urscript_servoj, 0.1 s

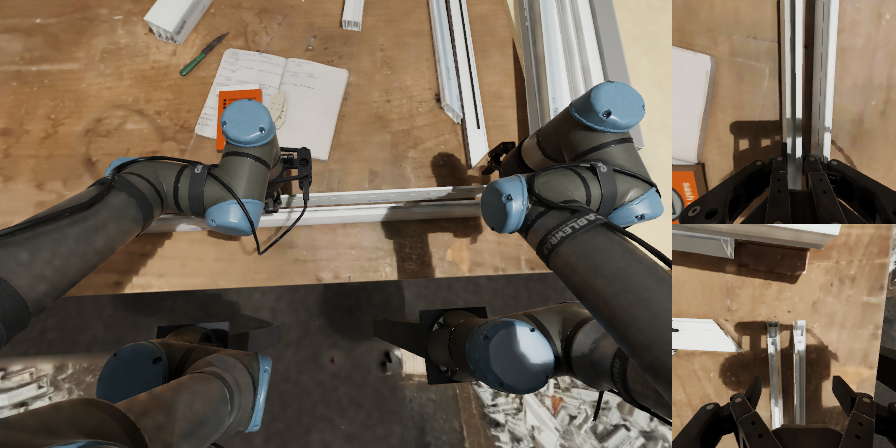R joints -83 -74 -137 -58 91 97, 334 -393 83, 0 0 -100, -100 0 0, 87. L joints -101 -91 -133 -45 92 78, 363 105 30, 1 0 -100, -100 -1 -1, 18. Camera 82 0 728, 28 -5 -96, -6 -100 3
servoj([-1.4435, -1.2855, -2.3975, -1.0095, 1.5931, 1.6910]) # right
rq_move(2) # right
servoj([-1.7611, -1.5885, -2.3169, -0.7921, 1.5975, 1.3684]) # left
rq_move(202) # left

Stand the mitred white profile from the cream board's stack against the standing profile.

rq_move(0) # right
servoj([-1.7624, -1.5913, -2.3193, -0.7900, 1.5974, 1.3672]) # left
rq_move(254) # left
